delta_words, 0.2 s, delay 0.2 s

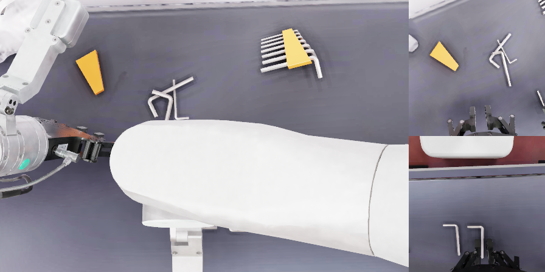R -39 693 75, 0 100 0, -100 0 0, 10. L -174 651 159, 22 94 27, 92 -11 -37, 16. Camera 720, -4 97 24, 100 4 0

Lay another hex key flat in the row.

R right 1 up 12 away 1 tipaway 0 open 1 L left 4 down 4 away 4 tipnear 1 ccw 6 tipleft 5 open 1
